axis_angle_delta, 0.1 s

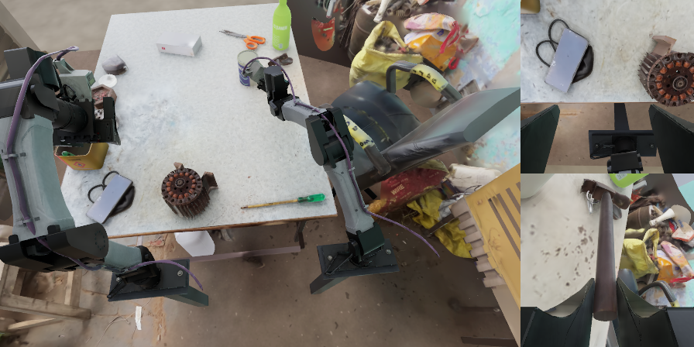R 674 -152 100, 96 -4 -27, 19 -63 75, 20. L 275 351 322, 51 1 -86, -2 -100 -3, 87. Camera -158 -12 861, 48 -3 -87, -9 -100 -2

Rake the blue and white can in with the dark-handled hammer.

right position: 1.9 -0.3 -3.2; rotation: -0.44 0.89 -0.12 3.1; gripper: 0.0
left position: 0.0 0.0 0.0
